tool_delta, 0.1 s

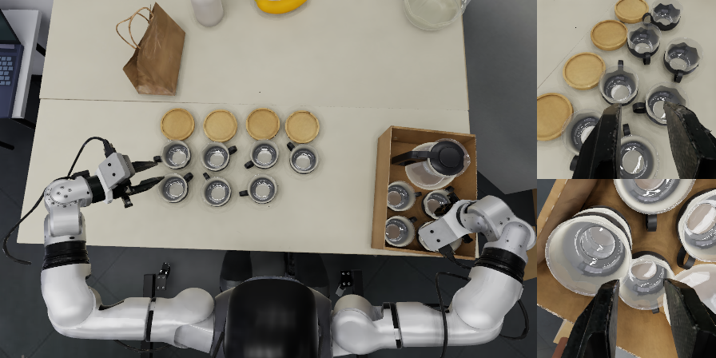R 372 757 46, 2 100 0, -54 1 84, 26. L -243 684 139, 74 56 38, 47 -1 -88, 26. Camera 896, -1 98 18, 100 1 0

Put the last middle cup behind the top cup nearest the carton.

R498494506499501501501 L500500500500500500501
